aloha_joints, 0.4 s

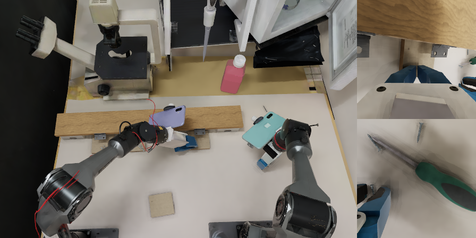R joints -19 92 -56 1 58 79, 242 -380 11, 1 -1 -100, 63 -78 1, 19. L joints -36 114 -74 -48 30 126, 320 -117 25, 18 -63 -75, 12 -74 66, 2. Camera 31 -43 973, 38 -2 -92, -4 -100 1
[-0.621, 1.985, -1.291, -0.846, 0.524, 2.197, 0.02, -0.337, 1.614, -0.972, 0.019, 1.017, 1.376, 0.15]

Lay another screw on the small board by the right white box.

[-0.621, 1.985, -1.291, -0.846, 0.524, 2.197, 0.02, -0.343, 1.627, -0.949, 0.020, 0.982, 1.354, 0.11]
